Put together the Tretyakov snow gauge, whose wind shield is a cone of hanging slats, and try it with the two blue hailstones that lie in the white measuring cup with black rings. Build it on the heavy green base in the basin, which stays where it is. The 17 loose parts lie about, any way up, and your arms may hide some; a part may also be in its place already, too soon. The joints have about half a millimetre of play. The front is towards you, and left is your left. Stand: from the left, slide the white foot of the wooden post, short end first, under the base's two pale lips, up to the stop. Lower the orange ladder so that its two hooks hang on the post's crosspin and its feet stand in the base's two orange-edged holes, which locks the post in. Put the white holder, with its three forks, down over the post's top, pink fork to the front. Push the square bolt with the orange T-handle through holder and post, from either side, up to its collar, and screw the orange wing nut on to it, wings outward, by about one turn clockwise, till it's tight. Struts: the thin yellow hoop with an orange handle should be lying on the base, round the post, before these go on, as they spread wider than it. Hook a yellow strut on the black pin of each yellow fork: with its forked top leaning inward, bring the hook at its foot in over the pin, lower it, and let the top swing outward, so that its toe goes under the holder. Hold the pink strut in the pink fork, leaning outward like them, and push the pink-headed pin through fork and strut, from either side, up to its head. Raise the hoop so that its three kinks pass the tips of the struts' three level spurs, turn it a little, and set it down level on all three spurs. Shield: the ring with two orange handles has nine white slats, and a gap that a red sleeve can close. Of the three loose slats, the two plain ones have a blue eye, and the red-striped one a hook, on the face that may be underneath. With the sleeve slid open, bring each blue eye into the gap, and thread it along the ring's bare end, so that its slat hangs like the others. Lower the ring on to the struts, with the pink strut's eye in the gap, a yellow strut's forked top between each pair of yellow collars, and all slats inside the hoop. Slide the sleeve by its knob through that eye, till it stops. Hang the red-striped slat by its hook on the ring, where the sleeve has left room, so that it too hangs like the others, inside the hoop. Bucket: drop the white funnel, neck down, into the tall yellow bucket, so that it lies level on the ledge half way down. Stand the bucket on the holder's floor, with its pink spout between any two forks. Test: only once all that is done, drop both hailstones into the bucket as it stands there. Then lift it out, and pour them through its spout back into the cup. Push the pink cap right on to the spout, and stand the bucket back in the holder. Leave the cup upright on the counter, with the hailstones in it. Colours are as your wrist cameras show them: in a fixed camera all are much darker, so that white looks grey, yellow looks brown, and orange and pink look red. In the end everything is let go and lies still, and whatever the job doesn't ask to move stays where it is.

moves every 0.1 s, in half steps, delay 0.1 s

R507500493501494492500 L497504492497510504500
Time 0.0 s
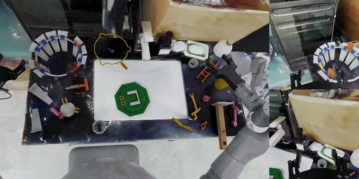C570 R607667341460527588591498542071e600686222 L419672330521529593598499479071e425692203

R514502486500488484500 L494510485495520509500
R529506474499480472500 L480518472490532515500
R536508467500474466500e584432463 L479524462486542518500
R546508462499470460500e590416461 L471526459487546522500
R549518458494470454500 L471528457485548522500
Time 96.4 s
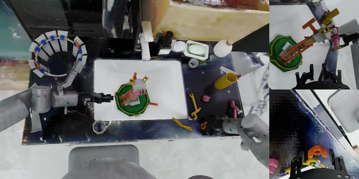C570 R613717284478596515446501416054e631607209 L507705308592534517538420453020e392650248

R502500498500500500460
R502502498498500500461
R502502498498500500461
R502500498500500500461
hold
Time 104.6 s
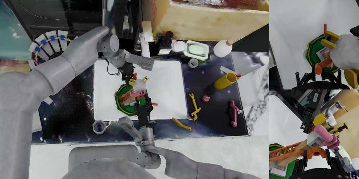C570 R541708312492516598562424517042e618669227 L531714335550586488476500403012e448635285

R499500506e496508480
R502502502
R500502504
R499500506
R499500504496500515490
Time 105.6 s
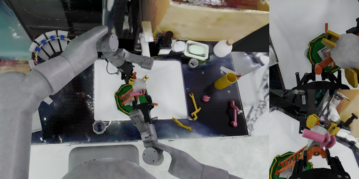C570 R539708314484523596587456525041e620667221 L530714336550586489477501403012e448635285

R502500500481498561490 L505500491
R504500500481498561490 L505500493
R504498500483498561490 L505500493
R504500500483500561490e510480483 L505500493
R504500501483500561490e508486483 L505500493
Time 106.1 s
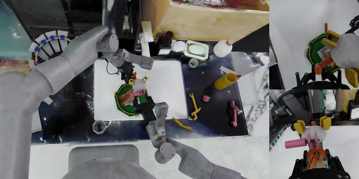C570 R539708314468525591594517528041e625660219 L530714335550586489477500403012e448635285

R504502501482500563490 L505500493
R504502501485500554490 L505500493
R504500501488500546490 L505500493
R504500501493500525490 L503500494
R504500501 L503500496
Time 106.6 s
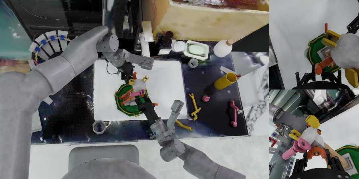C570 R539708314457519588573564522041e626657216 L530714335550586489477501403012e448635285

R504500501 L503500496
R504500501 L503500496
R504500501 L503500496
R504500501 L503500496
L503500496
L501500496
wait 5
R502500502500500500514
R502500502500500500510
R502500502500500500508
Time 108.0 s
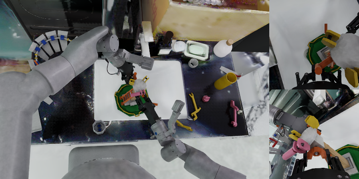C570 R539708314457519588573565522046e626657216 L531714335550586488476500403012e448635285

hold
hold
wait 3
R506498483
R514494468
R512492448501500490469
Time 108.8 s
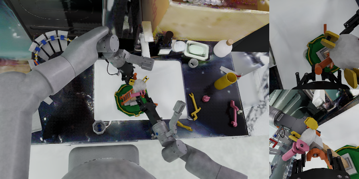C570 R541707313457518588573565522050e627655216 L531714334550586488476500403012e448635285

R508490438503500479469
R494492450508500465480
R484496466512500450495
R479492478514502448500
R480492482514502450500
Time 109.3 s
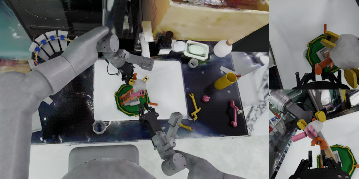C570 R541704302464523590590536527020e629651215 L531714334550586488476500403012e448635285

R482492488514502450500
R485494492514502450500
R487492496516502450500e473548475
R488492498516502448500e469548476
R494498499514504448500
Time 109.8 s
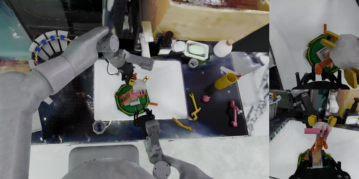C570 R538703300477525594595483528020e624660211 L531714334550586488476500403012e448635285

R494498501514502450500
R497498508516502450500
R499498512518502447500
R502502520516502450500
R505506526514502454500e476528505
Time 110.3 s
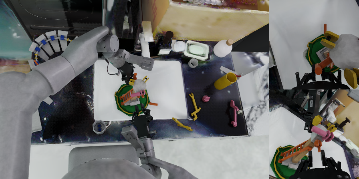C570 R538704301490520598574436521020e617670210 L531714334550586488476500403012e448635285

R501506542509500475500e479526509
R499510555
R500500550
R497496539
R497498521502502502481
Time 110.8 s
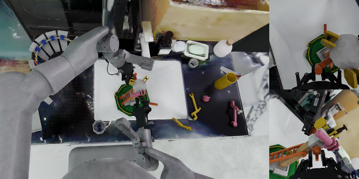C570 R538706311493517598563424518020e614675213 L531714334550586488476500403012e448635285

R499496508502502500481
R500496502500500500491
R498498500500500500494
R498498500500500500494
R498498500500500500494
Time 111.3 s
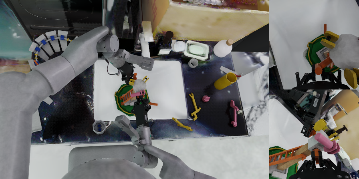C570 R538706313493516598563424517007e613676214 L531714334550586488476500403012e448635285

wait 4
R500496500497500521494
R502496502491500539494
R506496501485500556494
R508494501482498567494
R510496501481498573494
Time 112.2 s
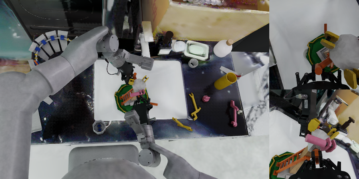C570 R538705313487522597584451522007e615673211 L530714335550586488476500403012e448635285

R510496501479500575494e522464469
R512498501477500575494e518466470
R512498501479500577494
R514500502479500575494
R514502502479498575494
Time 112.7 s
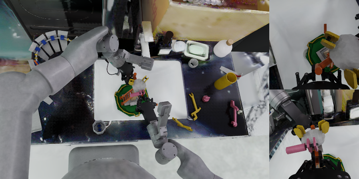C570 R539705314468525591593525525007e620665206 L530714335550586488476500403012e448635285

R514504502481500575494
R513506504481500575494e491502475
R511506505482500567494e484514470
R512506502481502561494
R510506503484502552494
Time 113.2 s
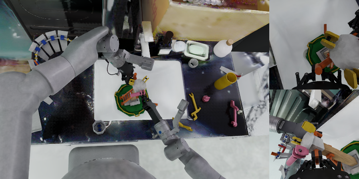C570 R541706314453515587554582516007e620663202 L531714335550586488476500403012e448635285

R508506503489502544494
R506504503495502523494
R506504503
R506502501
R506502501
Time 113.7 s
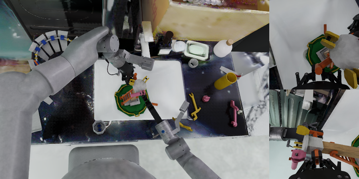C570 R541706314450508586532594510007e618665199 L531714334550586488476500403012e448635285

R506502503
R506502503
R506502501
R506502501
R504502501
R504502501
R506502501
R506502501
R504502501
R504502501500502498514
R506502501500502498510
R504502501500502500507
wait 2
R502504500
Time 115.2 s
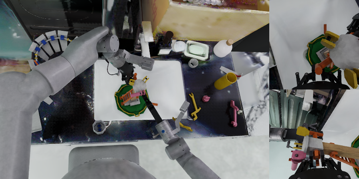C570 R542706315451508587532594510017e618665199 L531714334550586488476500403012e448635285

R502504500
hold
R510500485
R520498469
R524492451501498490537
R525488440502498480537
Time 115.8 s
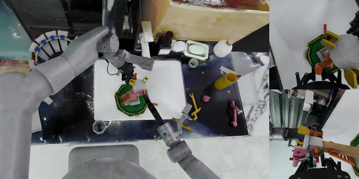C570 R545705311451507587533594511022e619662197 L531714334550586488476500403012e448635285

R510486450507500463526
R496488464510500448508e520452500
R489484475513498446500
R492486483513500446500
R490492487513500446500
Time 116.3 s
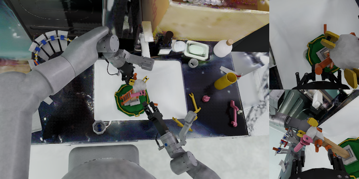C570 R546701303457517588568571519054e625650196 L531714334550586488476500403012e448635285

R489494489513500446500
R489498495513500446500
R490496499516500448500
R490498503516502448500e477538481
R491502505516502448500e471546479
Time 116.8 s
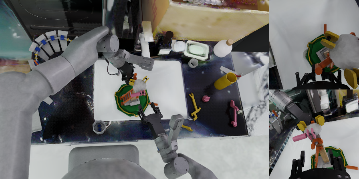C570 R544701301468525591593524527054e624652197 L531714334550586488476500403012e448635285

R491506509518502447500
R492510513518502447500
R493518521514502450500
R492522529514502454500
R492518545509502475500
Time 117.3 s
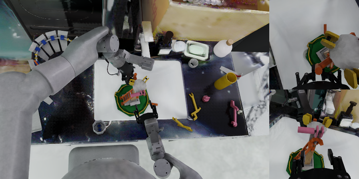C570 R542705303480525595592472526054e617664196 L531714334550586488476500403012e448635285

R491516558503502494500
R492506551
R495504539
R497502521500500500460
R499500506500500500460e491506495
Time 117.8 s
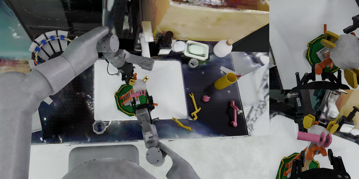C570 R540708314483523596590465525048e611673200 L531714334550586488476500403012e448635285

R500500500500500500460e495502493
R502500500500500500460
R502500500500500500460
R502500500500500500460
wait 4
R500500500494500517490
R500500500490500535490
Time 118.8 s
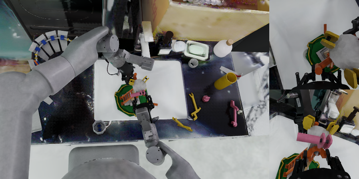C570 R539708314482524595591468525042e611674199 L531714335550586488476500403012e448635285

R500500500486500550490
R500500500483500561490
R502500500482500565490
R502500500482500567490
R502500500483500561490e489498473
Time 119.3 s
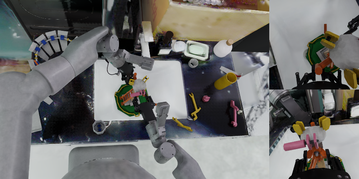C570 R539708314468525592594523526042e612671196 L531714335550586488476500403012e448635285

R502500502485500556490e485504474
R504500501486502548490
R504502501489502540490
R502502502495500521490
hold
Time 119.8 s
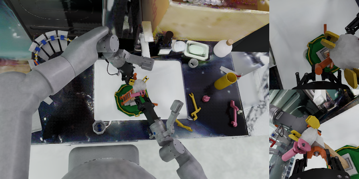C570 R538708314458519589574564521042e610671192 L531714334550586488476500403012e448635285

hold
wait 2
R502502502500502500514
R502500500500502500510
R502500500500500500508
hold
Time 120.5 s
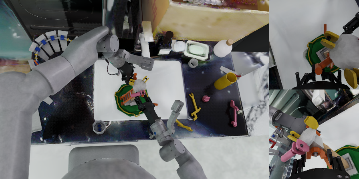C570 R539708314458519589574564521050e609671191 L531714334550586488476500403012e448635285

hold
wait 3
R506498483
R514494468
R520486451503500492483
R521480441506500481483
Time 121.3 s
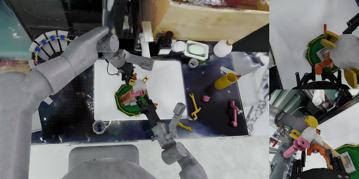C570 R541706310458518589574563522048e611667189 L531714334550586488476500403012e448635285

R510480454510502465489
R500482470514502452500
R494482483518500451500
R494488487520498451500
R495492491520500449500e486510488
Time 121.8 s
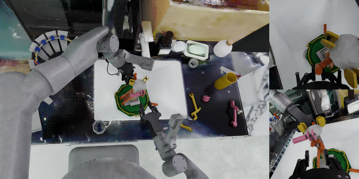C570 R543701302466520592592527528034e614660184 L531714334550586488476500403012e448635285

R493494495520500449500e480516488
R494496499518502451500
R494498503520502451500
R495498507522502451500
R495506511520502449500
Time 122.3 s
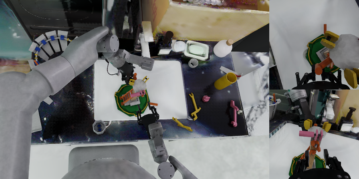C570 R542701301475517595592475529034e611663184 L531714334550586488476500403012e448635285

R494510515520502449500
R494512517522500451500
R493518525521500455500
R492522533517502458500e473542524
R492512547511502476500
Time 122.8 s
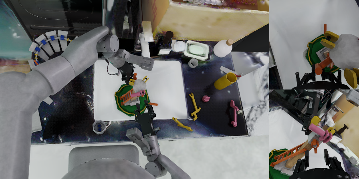C570 R540705305482510598570431520034e608671188 L531714334550586488476500403012e448635285

R489506558
R492498551
R493494539
R495496521502500502466
R497496508500500502466
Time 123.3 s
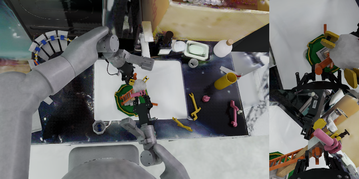C570 R539707315483508598566427518028e603678194 L531714334550586488476500403012e448635285

R498498502500500500479
R498498500500500500480
R498498500500500500480
R498498500500500500480
hold
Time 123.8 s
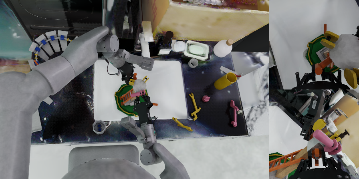C570 R539707316483508598566427518022e603679194 L531714334550586488476500403012e448635285

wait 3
R498498502496500519490
R498498502491498537490
R500496502486498552490
R502496500484500562490
R504496500482500569490
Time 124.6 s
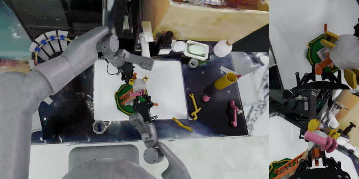C570 R538707316479511597584452523022e602678192 L530714335550586488476500403012e448635285

R504496500481500571490
R504496501482500565490
R504496501485500558490e479500476
R506498501488500550490e479502478
R506498501489502544490
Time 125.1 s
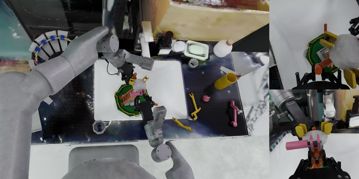C570 R538707316471513595595512527022e599678187 L531714335550586488476500403012e448635285

R504498501493502523490
R504498501
R504498501
R504498501
R504498501
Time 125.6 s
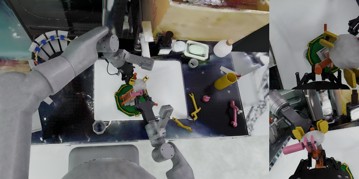C570 R539707316470512594593527526023e597678186 L531714335550586488476500403012e448635285

R504498501
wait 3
R502500502502500498514 L500500500500500500514
R502500502502500498510 L500500500500500500510
R502500502500500500508 L500500502500500500507
R498504498 L499500508
R496504497 L499500506
R494504497 L499500504
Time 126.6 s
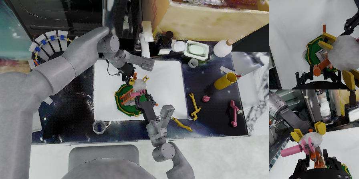C570 R540706317471512595593527526032e598678186 L531714334550586487476500403021e449635285

R494504497 L497498506
R494504497 L497498506
R500502480 L487484510
R505500463 L479468513
R526490450498498496489 L472456516
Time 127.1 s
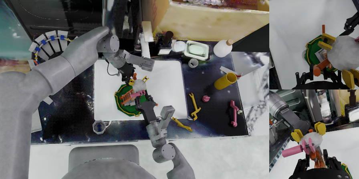C570 R540705315470511595593527526032e599675184 L530713333550586486475499403021e448634285

R541480444495494495489 L470450516
R569462453486484484493 L480468515
R588454465478476472500 L492488513
R591448467477466465500 L497498506
R592460462471462461500e533362476 L499498506
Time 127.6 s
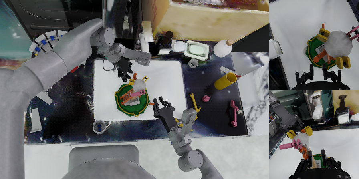C570 R558695306463524590592518534022e614652179 L526706335550586487475499403021e444630285

R592472458467462458500e502404469 L499498506
R596474460468466456500 L497498506
R589480467473470459500 L497498506
R577492470471468461500e517494520 L497498508
R563500470471466461500e525506535 L497498508
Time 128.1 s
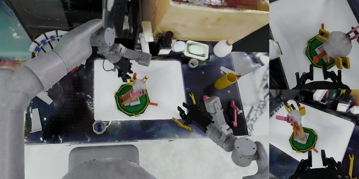C570 R579688296452561563579500561022e619631177 L526706335550586487475499403021e444630285

R554496481475468463500 L497498508
R541510477473466463500 L497498506
R533524470471466463500e534486560 L497498506
R518540466469466464500e530496565 L497498506
R507542473473466465500 L497498508
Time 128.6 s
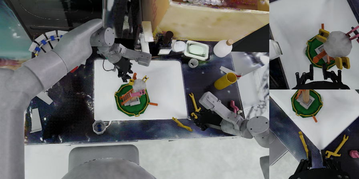C570 R591691288464589529556495583022e627628189 L526706335550586487475499403021e444630285

R487554473476470471500 L497498508
R472566471477474477500 L497498506
R471564481486484488500e513510553 L499498506
R477558493494494497500e506522532 L499498506
R486528504 L499498506
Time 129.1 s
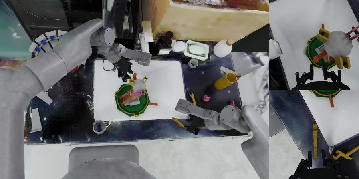C570 R588706282480598508537500593022e632626204 L526706335550586487475499403021e443630285

R497506504 L499498506
L499498506
L499498504
R504502500 L499498504
L499498504e504490501
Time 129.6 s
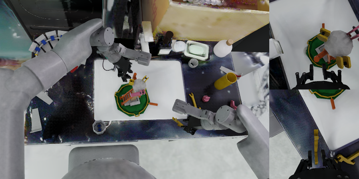C570 R587708283479598508537500593022e632628206 L526706335550586487476500403021e443630285

L499498504
L497500504
hold
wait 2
R496516500
R492528501
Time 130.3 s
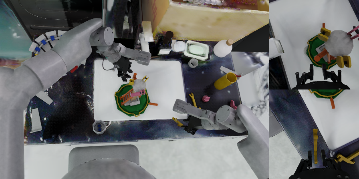C570 R587708283480598508537500593022e632628206 L526706335550586487476500403021e444629285

R492528501
R494524501500502500500e501518506
R496520499e498522502
R495510507
R499510506
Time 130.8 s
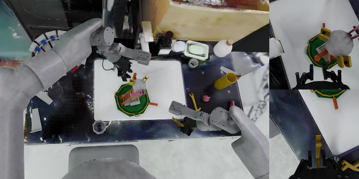C570 R585714283480598508538500593022e633630208 L526705336550586488476500403021e444629285

R496512502
R496512502
R496514502e501512506
R498508502e498514502
R499498504500502500479
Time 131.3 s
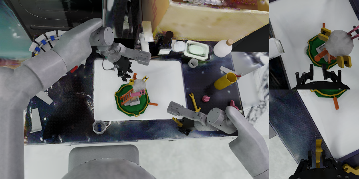C570 R585718283480598508537500593022e633631209 L526705336550586488476500403021e444629285

R500498504500502500479
R500500500500500500490
R500500500500500500494
R500500500500500500494
R500500500500500500494
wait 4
R500476500 L487498492495494495500
R500454500 L473498481488486487500
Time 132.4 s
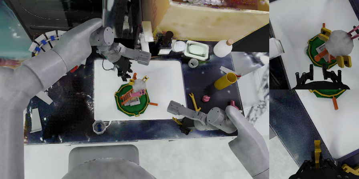C570 R585717284480598508538500592008e633632209 L526705335551585487477500403021e442629285

R483426508503500508494 L460500471481476478500
R468408516504500516494 L459500461476470473500
R443404531507496527494 L460502455474466469500
R427410541509494537494 L464504452472464465500
R419416548509492541494 L470508449472464465500
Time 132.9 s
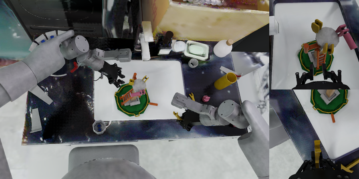C570 R575697287464593509536505593008e632633209 L518704327572568489499485401021e421636278

R414422551509492541494 L474508451472464465500
R409430550511490539494 L482508450472466465500
R407434548511488539494 L486510451472466465500
R403442548509486537494 L492510455474468469500e457558429
R403448550508486535494 L497512460477472475500e468552435
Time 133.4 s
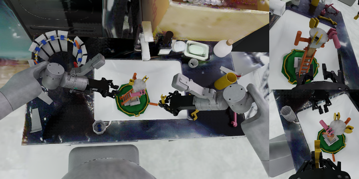C570 R551678299430571510524510597008e633629221 L513705316591541502521458412021e403649262

R401460551510486531494 L506508469481478478500
R399472551507486527494 L511510474486484484500
R398494555507486521494 L508506485493492491500
R401514563508490517494 L501504494
R416540567509498509494
